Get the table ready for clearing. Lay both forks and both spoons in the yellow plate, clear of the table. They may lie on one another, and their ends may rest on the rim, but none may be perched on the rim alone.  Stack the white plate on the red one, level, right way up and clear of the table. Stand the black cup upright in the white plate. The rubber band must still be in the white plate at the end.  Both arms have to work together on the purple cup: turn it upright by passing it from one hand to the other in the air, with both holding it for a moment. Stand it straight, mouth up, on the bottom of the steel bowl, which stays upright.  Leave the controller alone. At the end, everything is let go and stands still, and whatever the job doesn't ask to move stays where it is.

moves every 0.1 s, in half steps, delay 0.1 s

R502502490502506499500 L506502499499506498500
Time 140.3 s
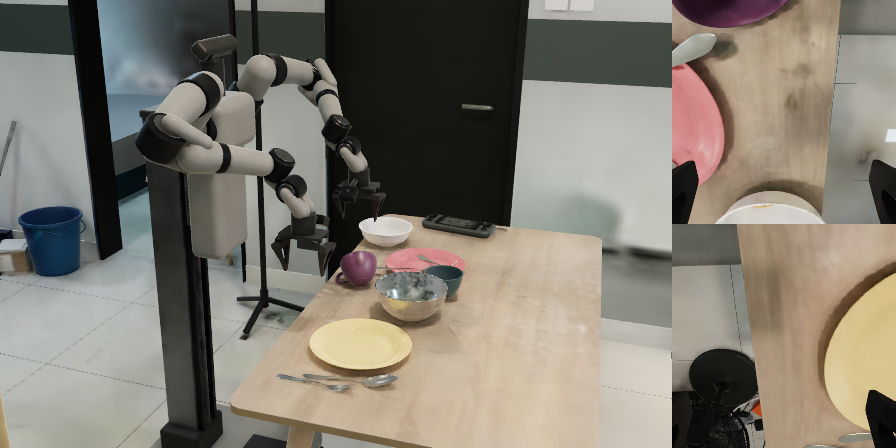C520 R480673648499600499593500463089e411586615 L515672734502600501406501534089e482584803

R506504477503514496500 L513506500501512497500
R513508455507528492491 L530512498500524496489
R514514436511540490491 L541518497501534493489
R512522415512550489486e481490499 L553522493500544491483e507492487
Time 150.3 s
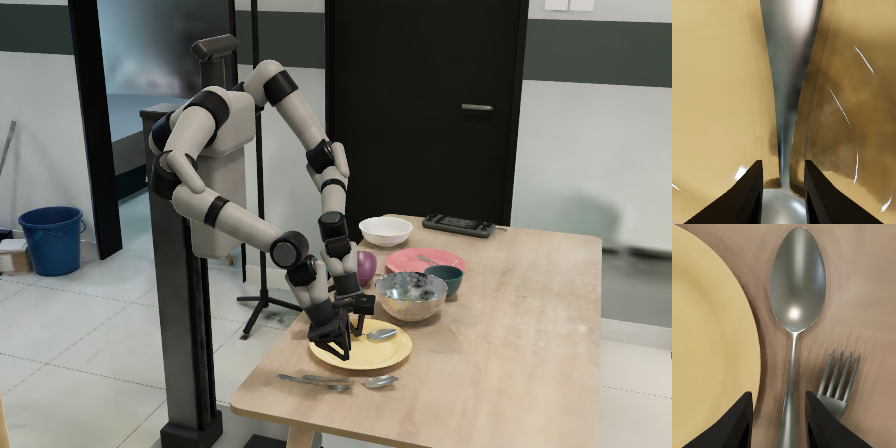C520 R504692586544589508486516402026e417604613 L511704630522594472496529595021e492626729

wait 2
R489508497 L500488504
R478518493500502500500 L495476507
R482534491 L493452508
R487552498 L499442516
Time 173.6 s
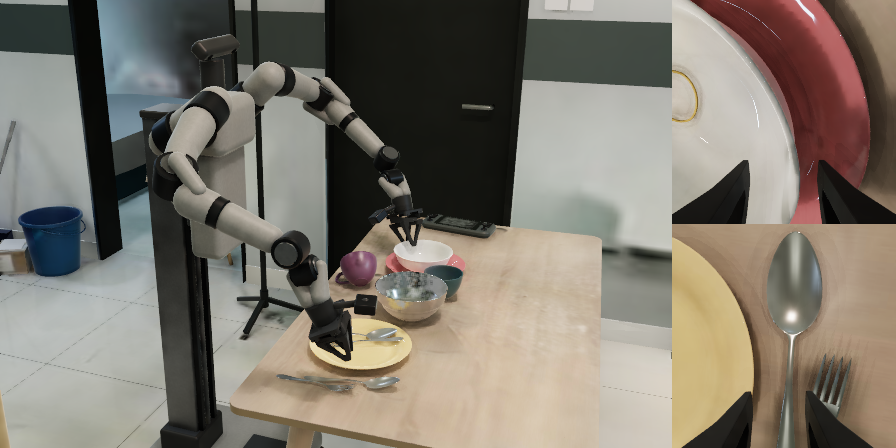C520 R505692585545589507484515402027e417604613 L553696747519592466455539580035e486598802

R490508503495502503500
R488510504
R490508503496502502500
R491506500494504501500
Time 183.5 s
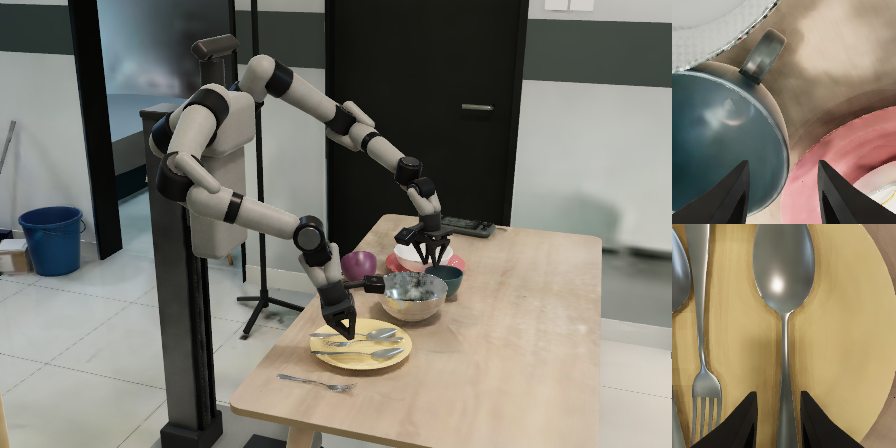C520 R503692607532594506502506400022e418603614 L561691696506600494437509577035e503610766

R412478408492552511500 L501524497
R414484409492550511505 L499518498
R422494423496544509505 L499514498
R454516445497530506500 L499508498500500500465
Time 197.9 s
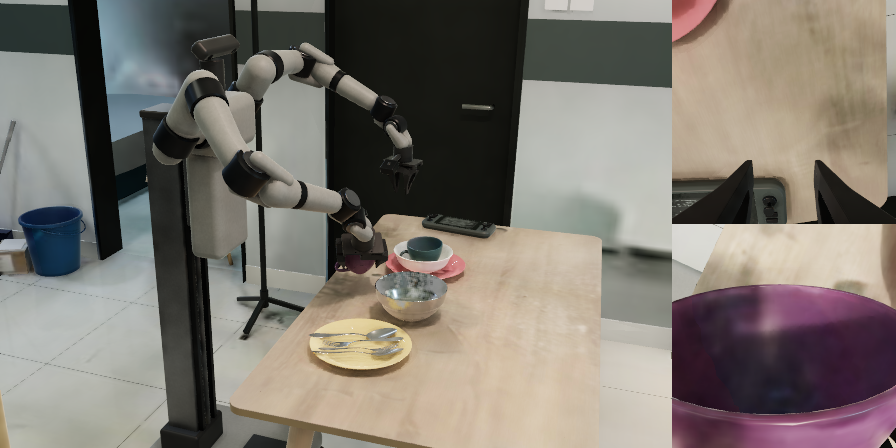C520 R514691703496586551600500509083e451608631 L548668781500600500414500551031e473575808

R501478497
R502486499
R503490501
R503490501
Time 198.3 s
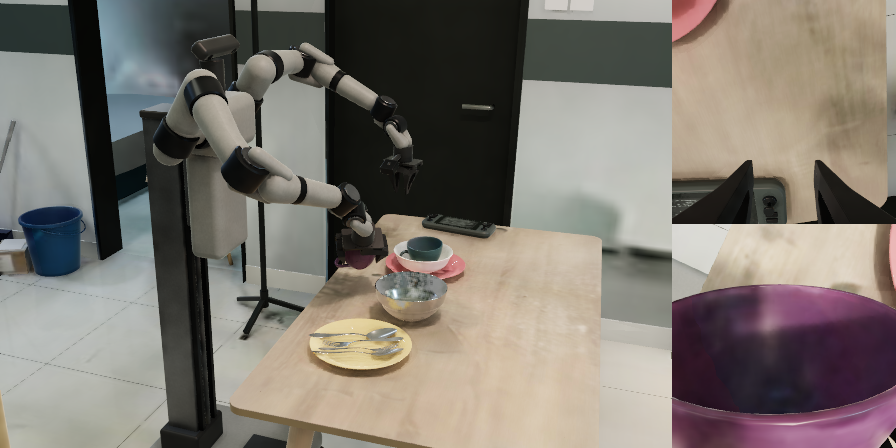C520 R514690703496586551600500509083e451606631 L548668781500600500414500551031e473575808

R503490501
R503490501
R503492501
R501494502
hold
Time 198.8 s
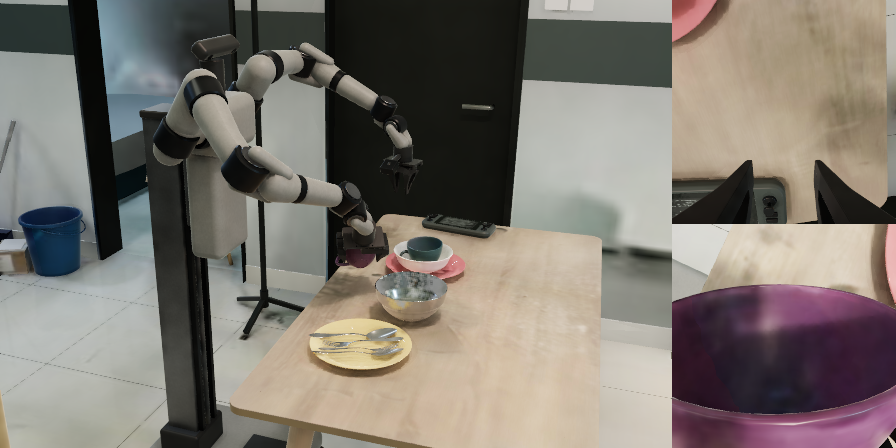C520 R515689703496586551600500509083e451606631 L548668781500600500414500551031e473575808

hold
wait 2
R503494496504502500490
R504490495511506499490
R511478490521516496490
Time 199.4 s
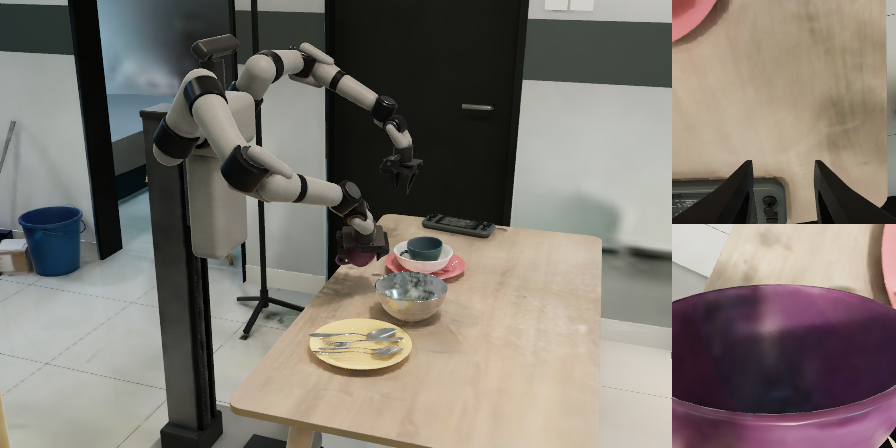C520 R516687702497584554600499507083e449606629 L548668781499600500414500551031e473575808

R511472490529522496490
R516464483537528494490
R520458478544532493490
R519458476544534493490
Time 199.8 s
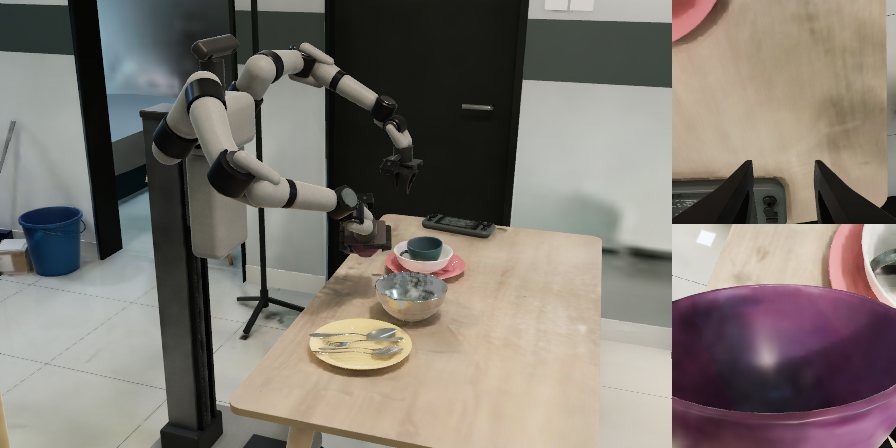C520 R520677700511568573599496489083e442607624 L548668781499600500414500551031e473575808

R518464477540532495490
R512470485534526496490
R511474487528522497490
R508484494520514499490
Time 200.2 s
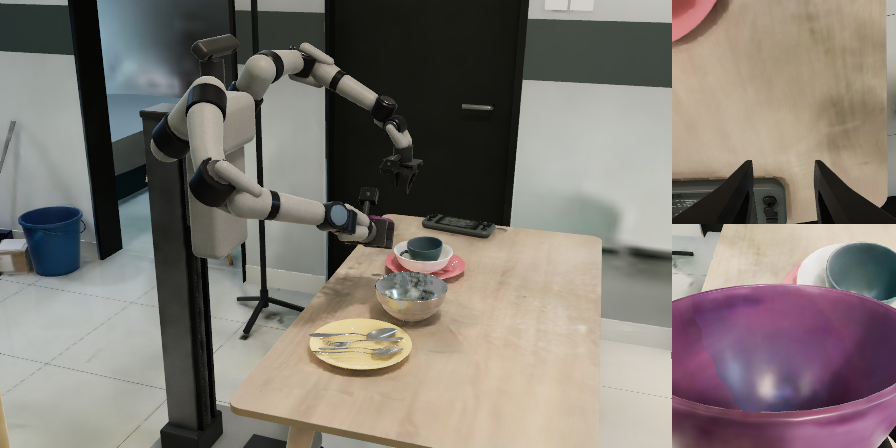C520 R523670696527548583595498470083e435610621 L548668781499600500414500551031e473575808

R506490495514510497490
R504496498508506498490
hold
hold
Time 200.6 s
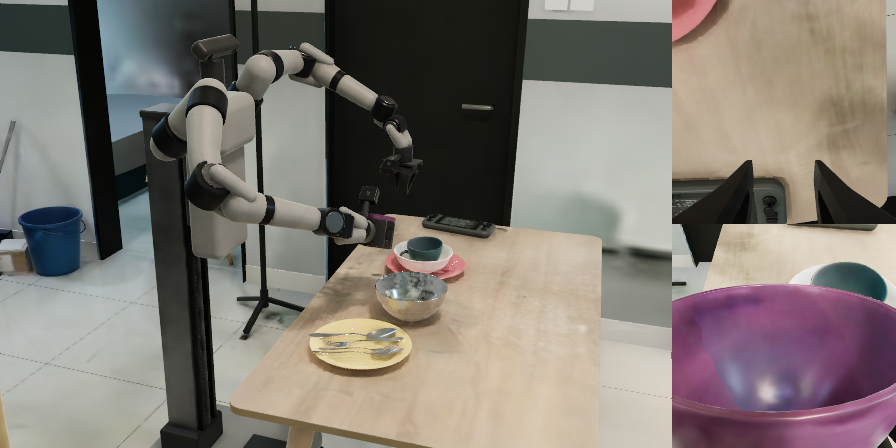C520 R524668695531543585594500466083e433612620 L548668781499600500414500551031e473575808

hold
L497498490497506499500
L494496480495512498500
L489488456491526496500
L487480437486536494500
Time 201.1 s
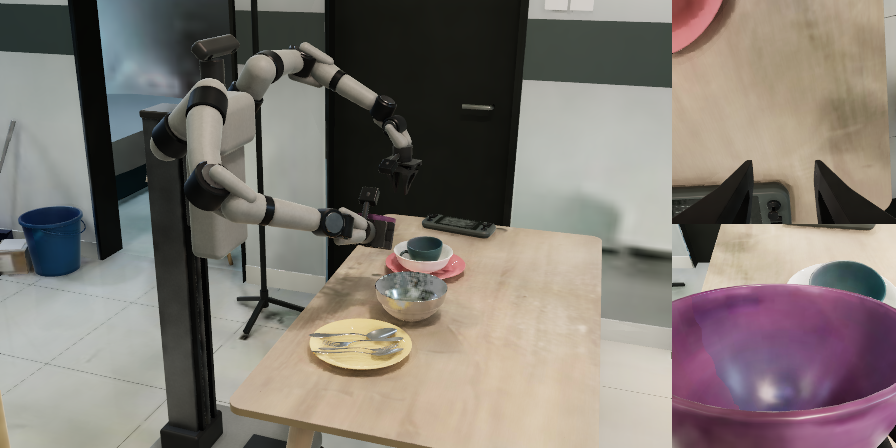C520 R524669695531543585594500465083e433612620 L547667777500600497418502558031e473574808

L483474419482546491500
L481474415479552490500
L482472408479554490500
L483472407479554490500
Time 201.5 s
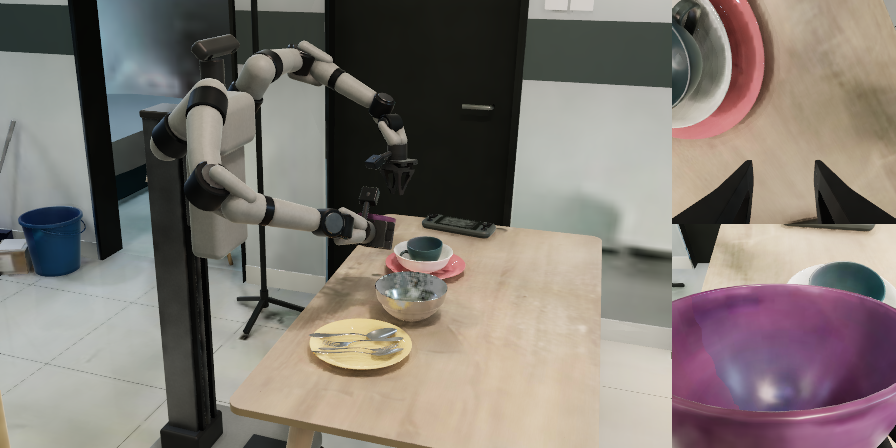C520 R524668695532543585594500465083e433612620 L543662762502599483442515580031e473574808

L479472398478556491500
L477472399478556491500
L476474402478556491500
L475476400478556491500
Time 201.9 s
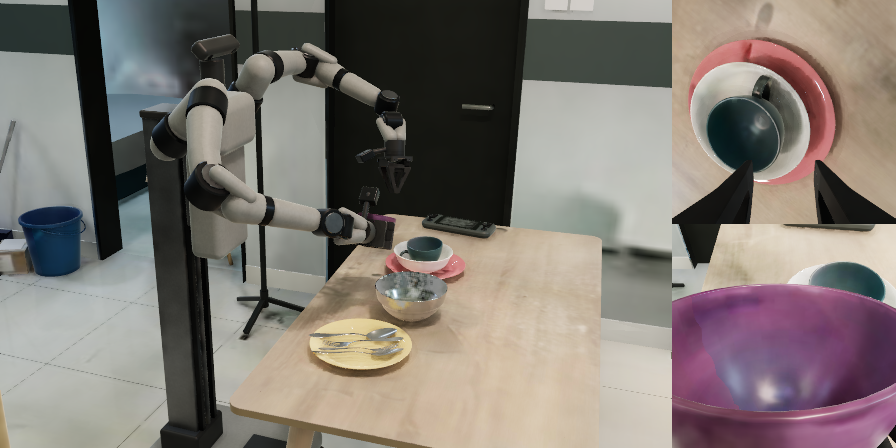C520 R524668695532543585594500465083e433612620 L539655743498595468478531593031e477577806

L476478402477554494500
L476478406478554493500
L478482414481548494500
L475484418482546496500
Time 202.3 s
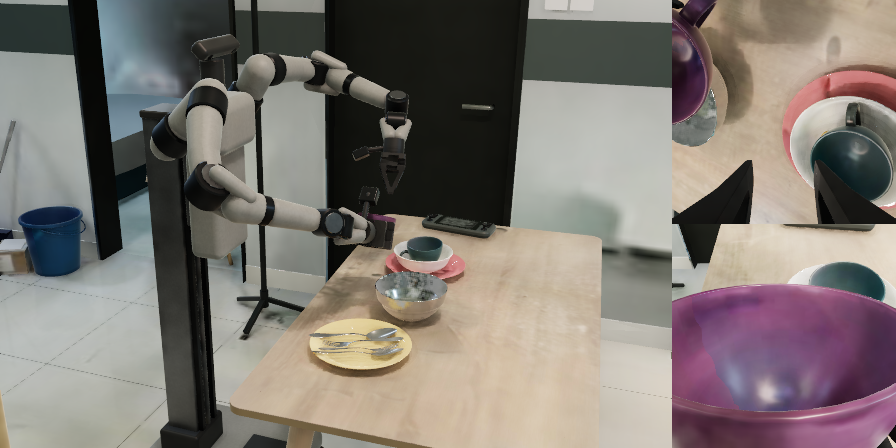C520 R524668695532543585594500465083e433612620 L535650724490590457514544589031e485582802

L478502432485534497500
L481516442487526498500
L483528464496514500500
L486526473498506501500
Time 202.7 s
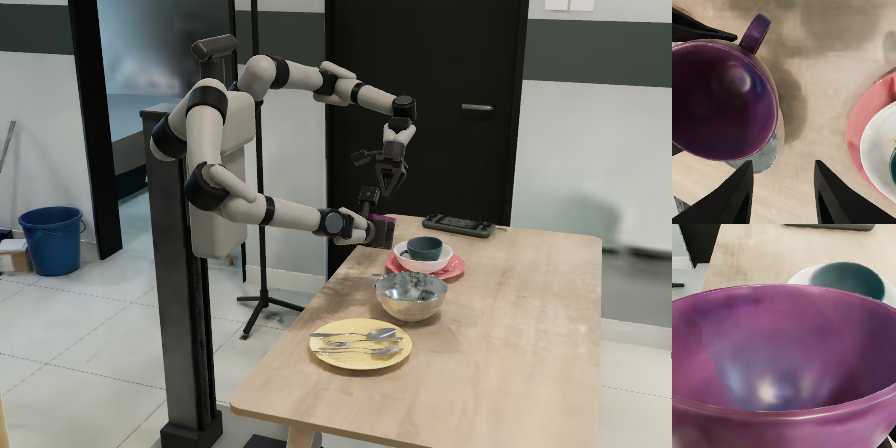C520 R524668695532543585594500465083e433612620 L531651713483586453531550581031e490588797

L494516489
L497508495
L498504496
L498504496
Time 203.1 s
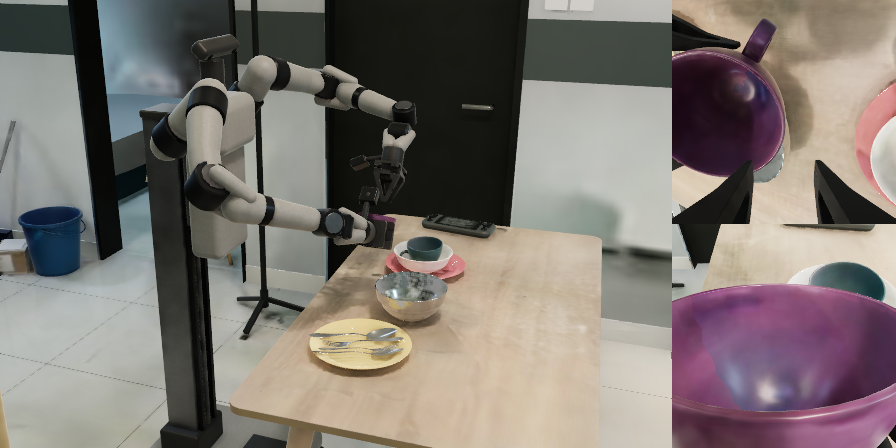C520 R524668695532543585594500465083e433612620 L531653713483587453531550581031e491590796

L498504496
L498504496
L498502496
hold
hold
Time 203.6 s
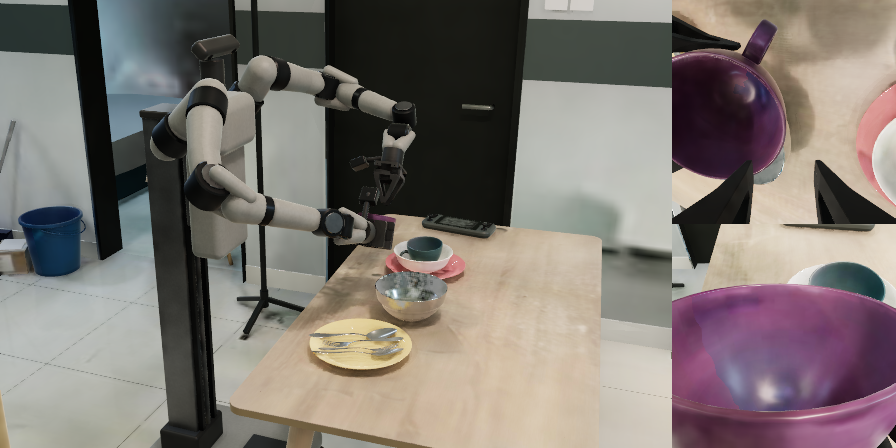C520 R524668695532543585594500465083e433612620 L531653712483587453531550581031e491591796

hold
L497510495
L494520489499500503500
L491532482
L490540480
L491538482
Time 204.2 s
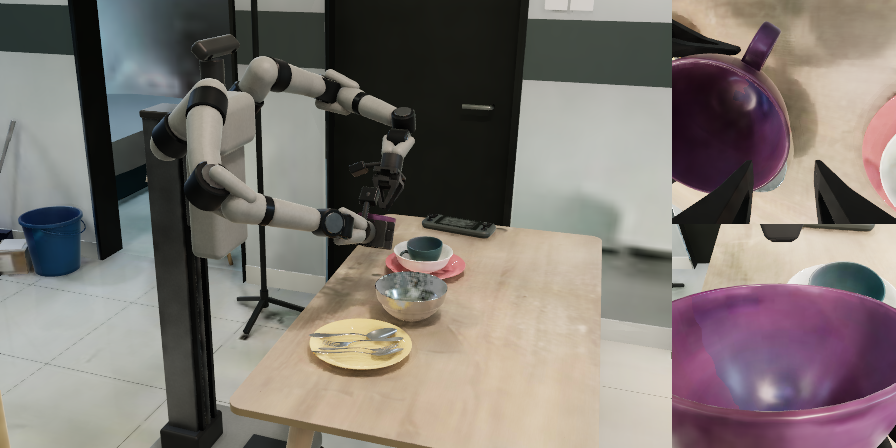C520 R524668695532543585594500465083e433612620 L530658709483586452530551581031e492594795

L490532485
L492526484
L493526486
L492520489
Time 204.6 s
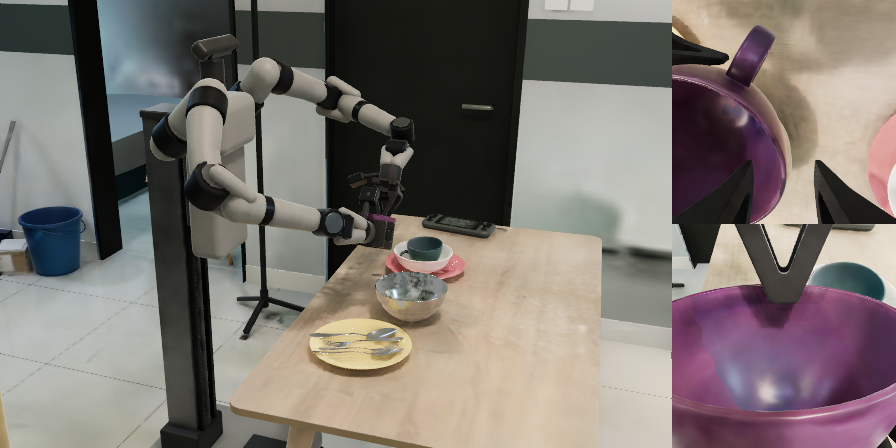C520 R524668695532543585594500465083e433612620 L529664706483586452530551581031e493598794

L492514493
L496506497498500501469
L498504501500500500469
L498502501501500502482
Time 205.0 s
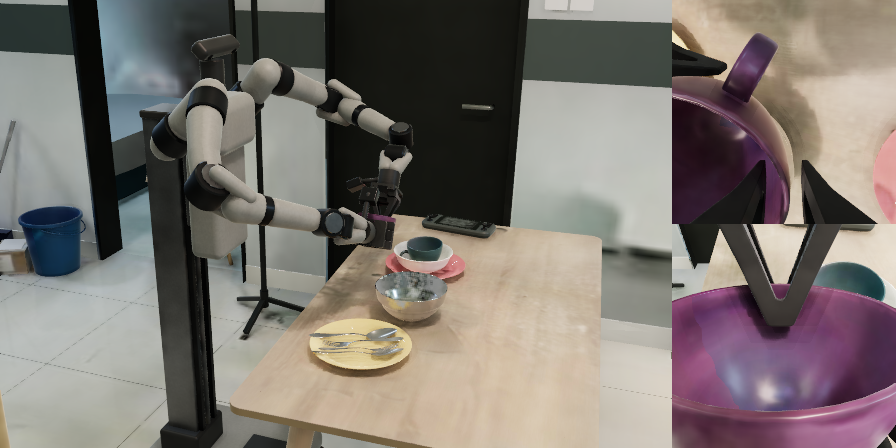C520 R524668695532543585594500465083e433612620 L528666705482586452530551580006e494599793

L501500502500500500495
L500500500500502500495
L501500502500500500495
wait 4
R500500500500500500514
R500500500500500500509
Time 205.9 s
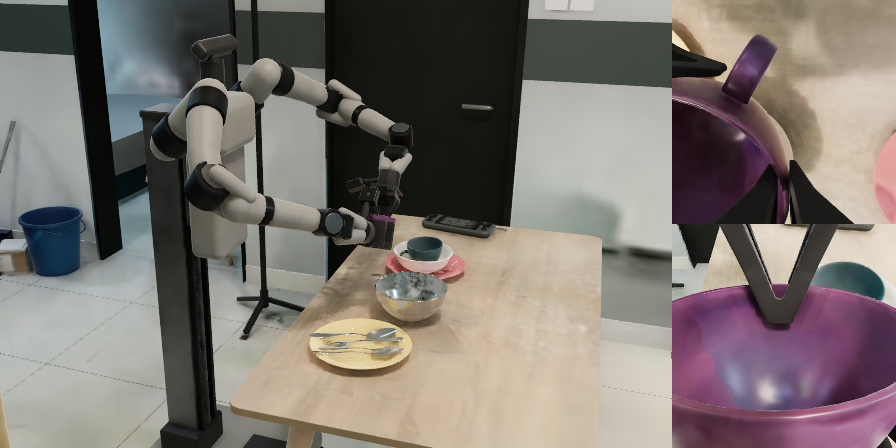C520 R524669695532543585594500465083e433612620 L528666705482586452530551580006e494600793

R500500500500500500508
hold
hold
hold
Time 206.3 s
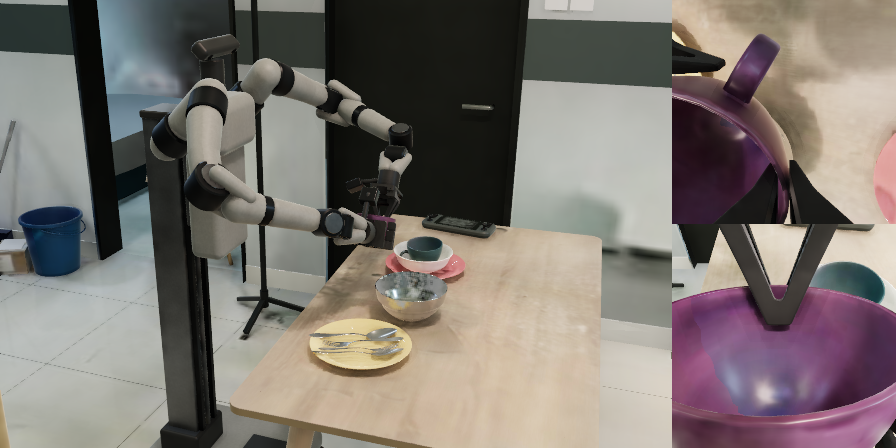C520 R524669695532543585594500465089e432611620 L528666705482586452530552580006e494600793

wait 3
R495502487
R489502474
R484502456
R481500447
R475482430
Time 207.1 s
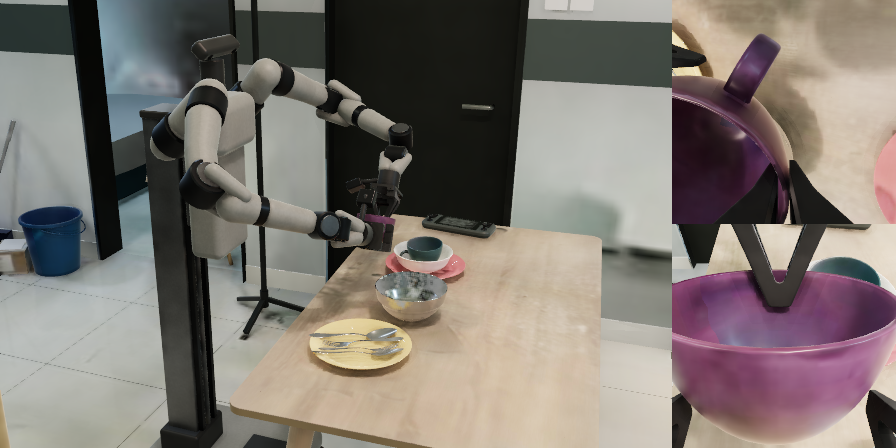C520 R522668689532542585594499465089e429609618 L528666705482586452530552580006e494600793

R468466417
R457460396 L503502489504496500495
R452458385 L508504480509492500495
R434474386 L520504456517482498495
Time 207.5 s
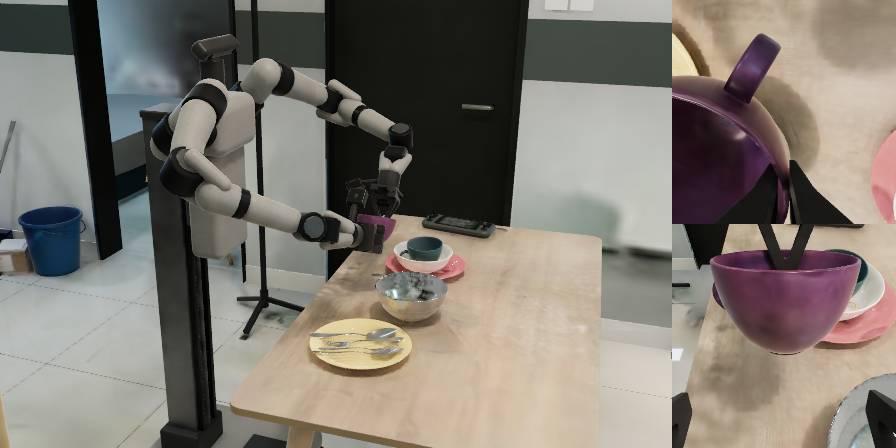C520 R513661671532541585594500465089e419600615 L529667704483587454528549583006e495599791

R421490392 L529504438523474497495
R417500401 L534502419529466496495
R418506407 L538504408534462496495
R430508421 L534504406532464497495
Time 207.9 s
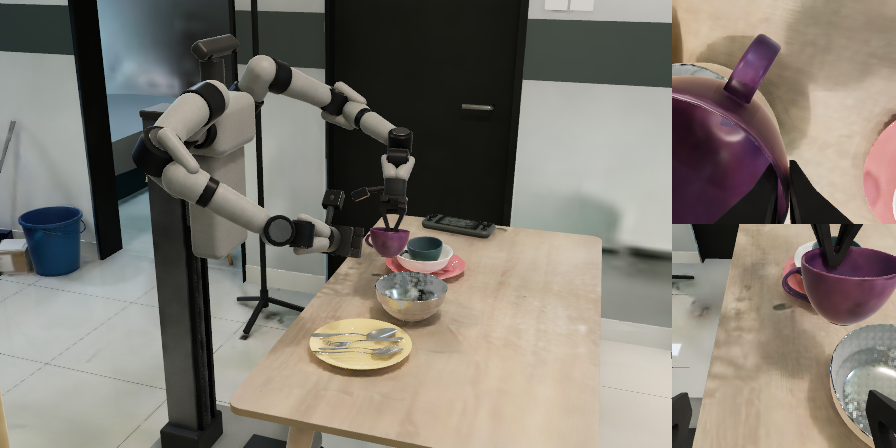C520 R499658653532541585594498466089e408591614 L537670691496596471507529596006e499600781

R440508432 L529504408530466498495
R457506457 L520510426527472500495
R469506471 L515514438522478500495
R482506487 L507520465513488500495
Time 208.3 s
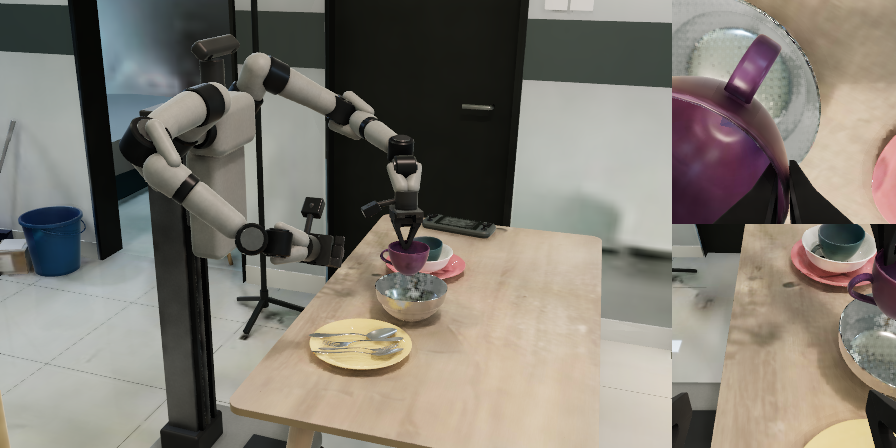C520 R491658643533542585594498465089e404587614 L543672677501599489485511598006e504603765

R489506492 L500522482504496500495
R495506498 L498516496
R495504498 L502510504
R495504498 L499504503
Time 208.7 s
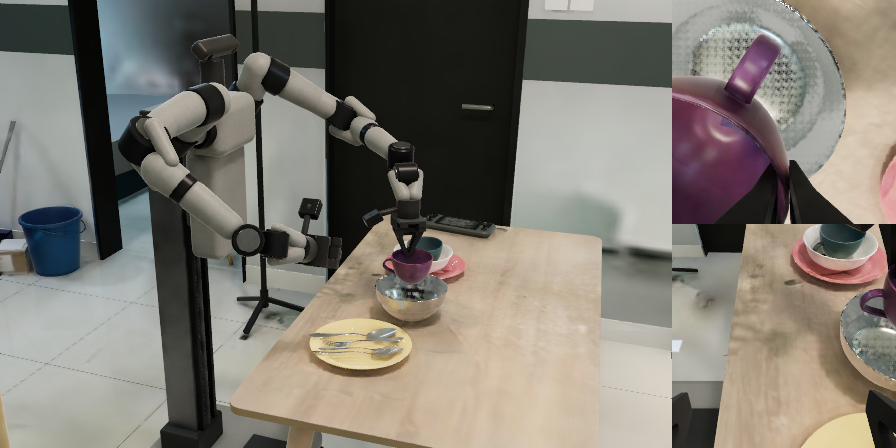C520 R490658642533542585594498465089e403587614 L543675674501600491484509598006e504605759

R495504498
R496504497
R496502497
hold
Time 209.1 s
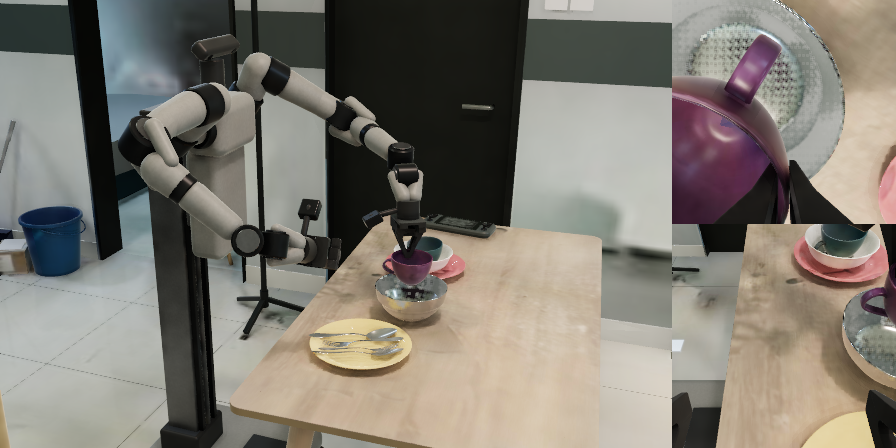C520 R490658642532542585594499465089e403587614 L543675674501600491484509598006e504605759

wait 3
L506512495497502499495
L514522488495500498495
L509538491
L500544491
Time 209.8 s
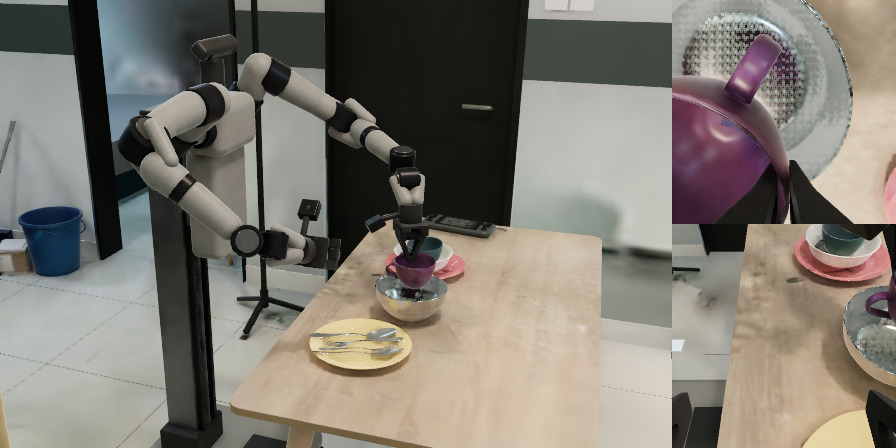C520 R489658642532542585594499465089e403587614 L545679674503599490483510598006e504607758

L496540493
L495538496
L498534496
L495534496
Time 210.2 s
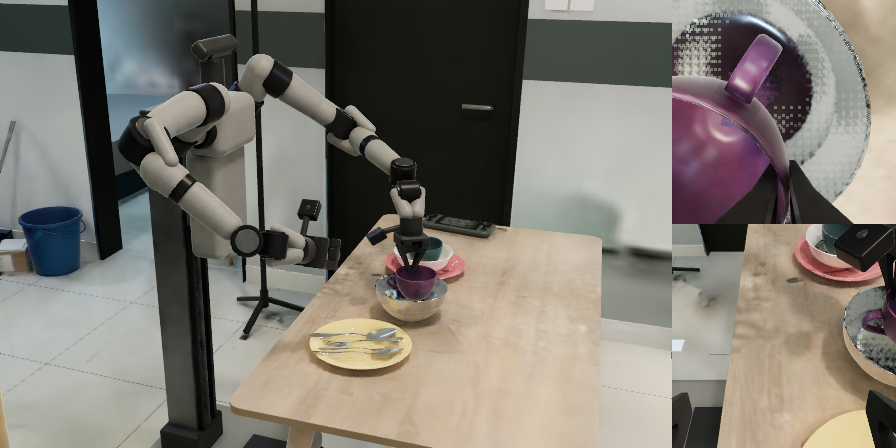C520 R489658642532542585594499465089e403587614 L546687674503599489483511598006e503611756

L495532496
L495526496
L495520496
L495514496
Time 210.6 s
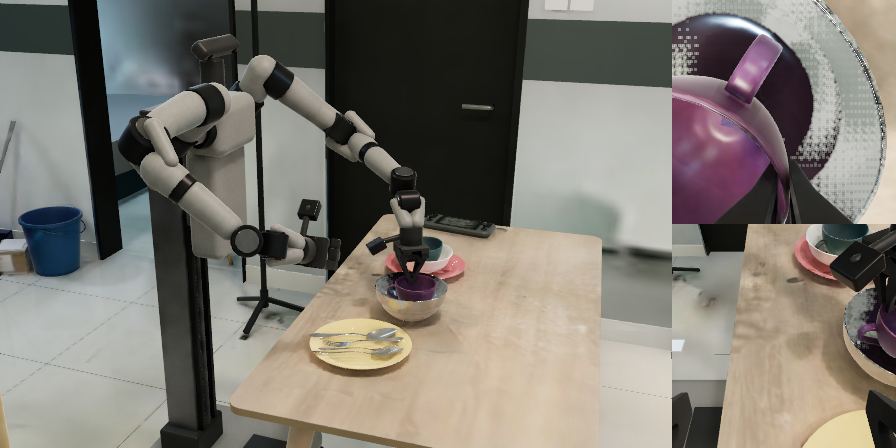C520 R489658642532542585594499465089e403587614 L546692674503599489482511598006e503613754

L495506496498504501525
L496502497498502501525
L499500498498502501520
hold
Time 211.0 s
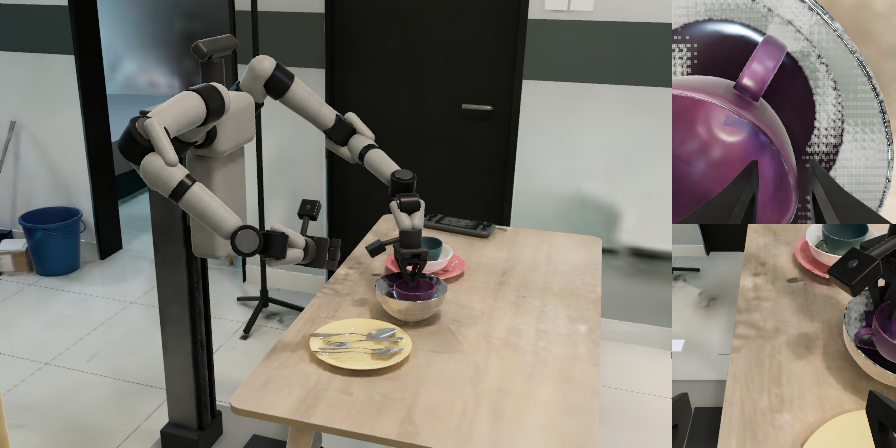C520 R489658642532542585594499465089e403587614 L545693673502599488483512598028e503614754

hold
hold
hold
hold
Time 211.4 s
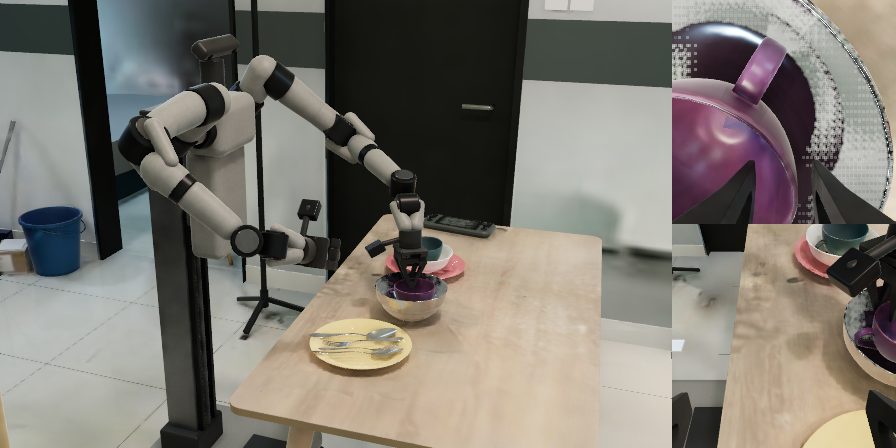C520 R489658642532542585594499465089e403587614 L545693673502599488484512598029e503614754

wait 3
L500484500
L499470503
L497448504
L503436510
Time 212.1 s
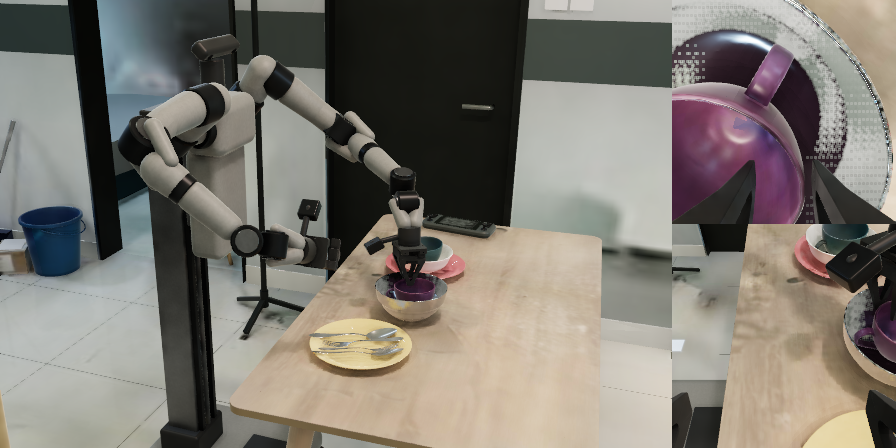C520 R489658642532542585594499465089e403587614 L544688672501599487485513598029e503612756

L506440529504494500500
L504450543504490500500
L506468585505482502500
L506482621506476503500
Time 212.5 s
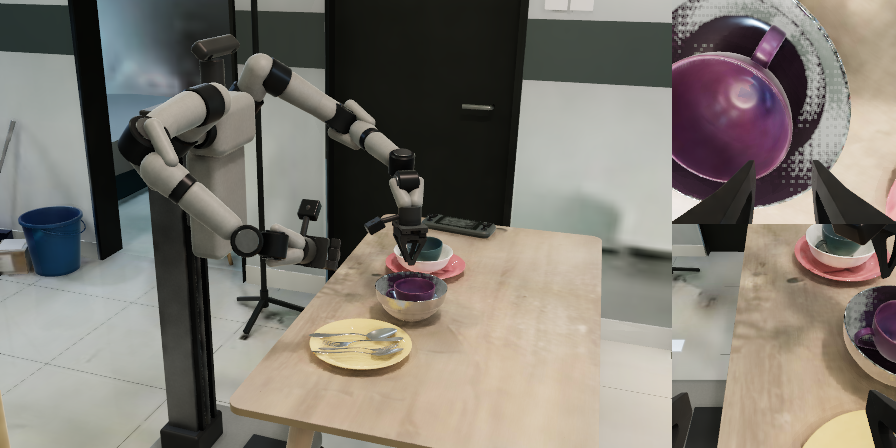C520 R489658642532542585594499465089e403587614 L544678679502599487480513597029e503605765

L510490646508470503500
L512490649507468501500
L507484643505470502500
L507484643504470503500
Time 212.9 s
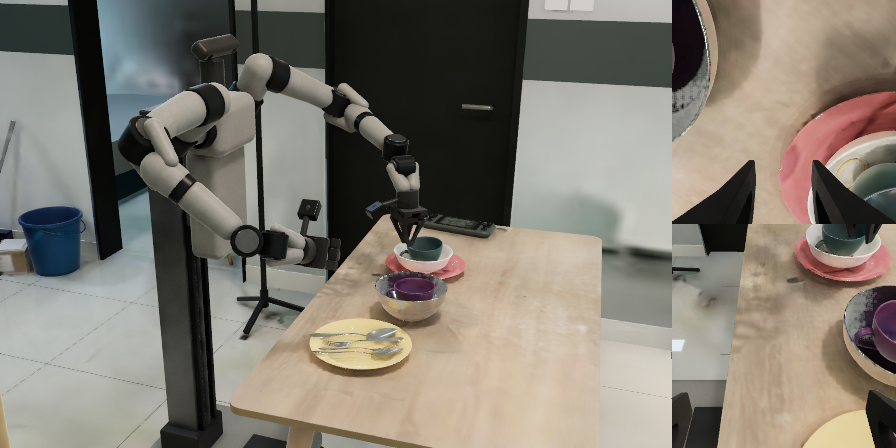C520 R489658642532542585594499465089e403587614 L545676706502600492462508592029e498597783

L508484645504470503500
L506486646506470503500
L504484642506468503500
L505482639504468503500
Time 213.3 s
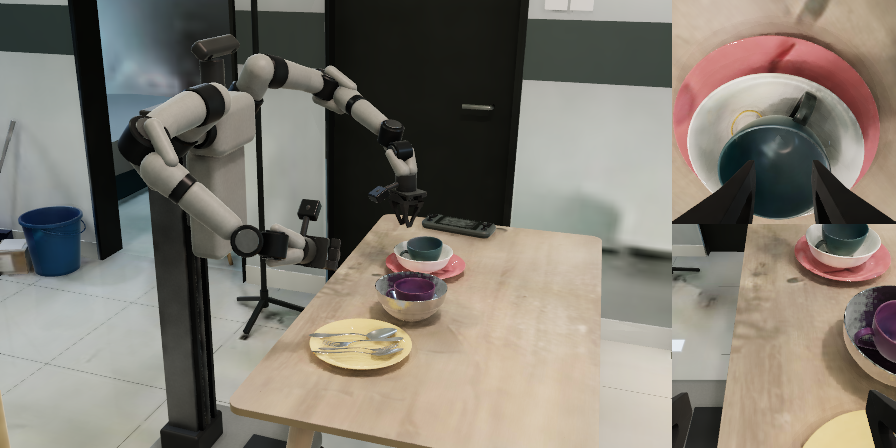C520 R489658642532542585594499465089e403587614 L547673733502600495445505583029e489587797

L504484642504470503500
L501484641505470502500
L500486635504470503500
L501484632504472503500
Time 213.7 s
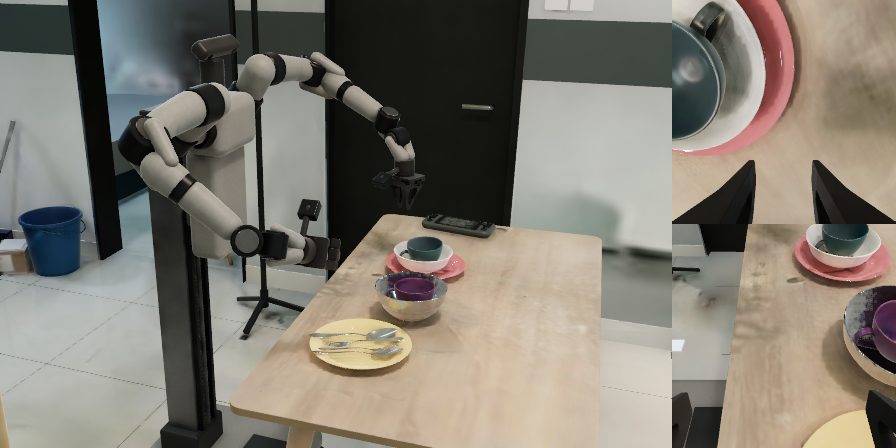C520 R489658642532542585594499465089e403587614 L548670760501600498429502570029e479580805

L501486614504476503500
L501490592504480503500
L499494559501486502500
L498496539498490501500
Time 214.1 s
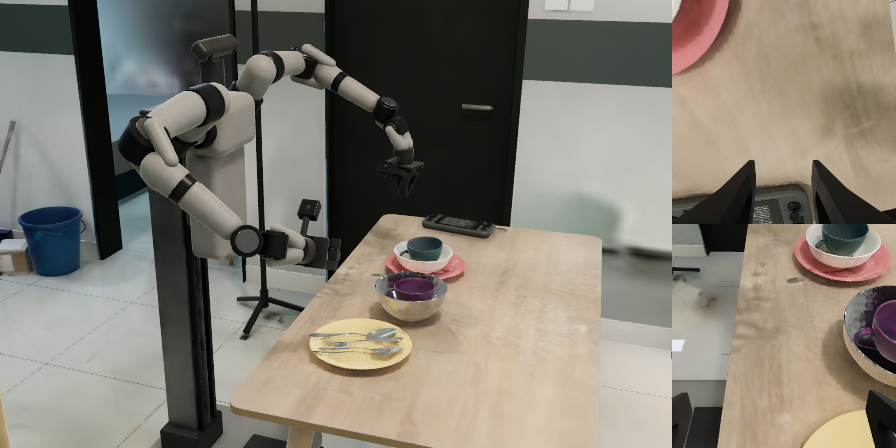C520 R489658642532542585594499465089e403587614 L549668779500600501420499561029e474576808

L498496517
L497498508
hold
hold
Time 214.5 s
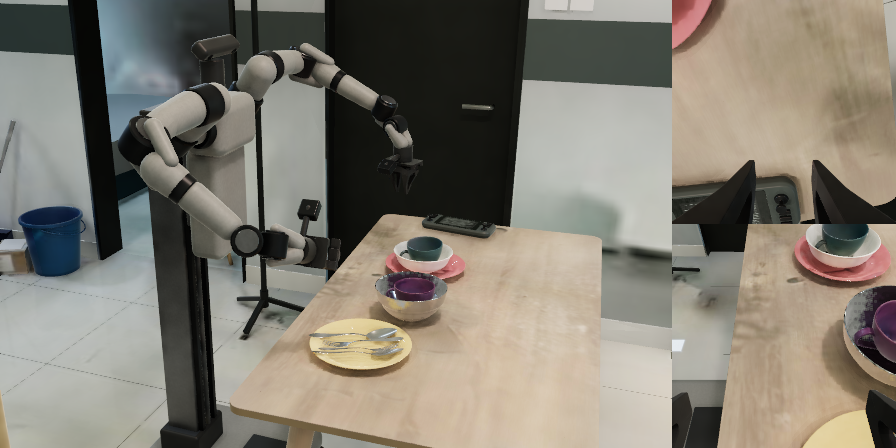C520 R489658642532542585594499465089e403587614 L549668781500600501419500559029e473575808

hold
hold
hold
hold
hold
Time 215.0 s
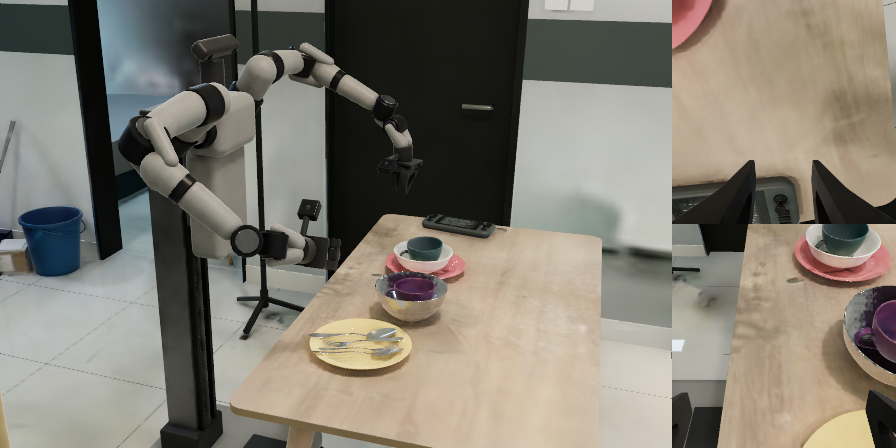C520 R489658642532542585594499465089e403587614 L548667781500600500419500559029e473575809

hold
hold
hold
hold
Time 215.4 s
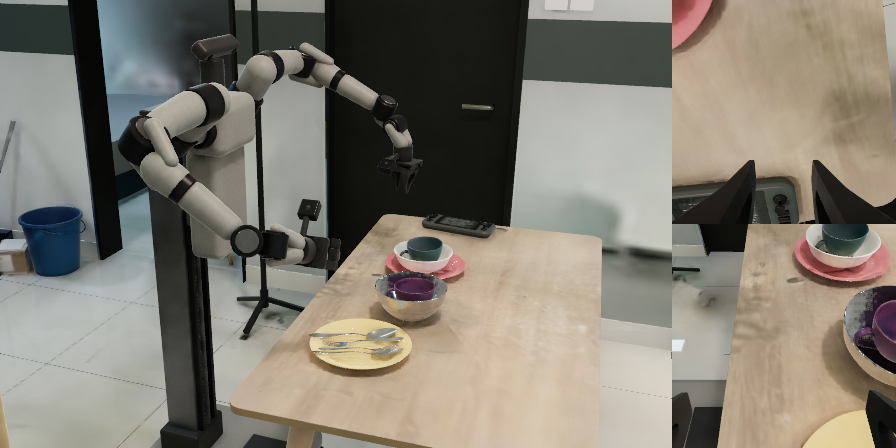C520 R489658642532542585594499465089e403587614 L548667781500600500419500558029e473575809

hold
hold
hold
hold
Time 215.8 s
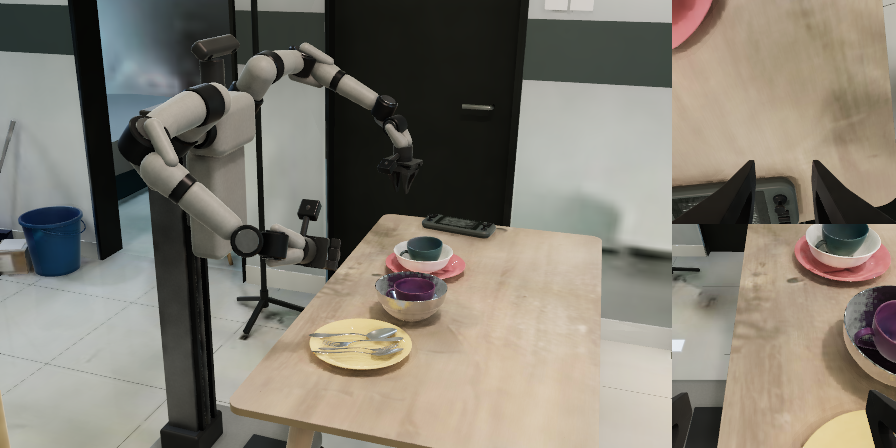C520 R489658642532542585594499465089e403587614 L548667781500600500419500558029e473575809

hold
hold
hold
hold
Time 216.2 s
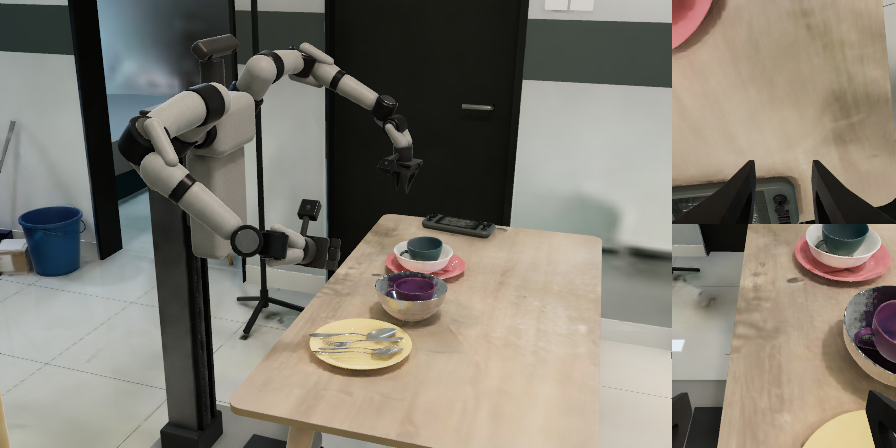C520 R489658642532542585594499465089e403587614 L548667781500600500419500558029e473575809

done
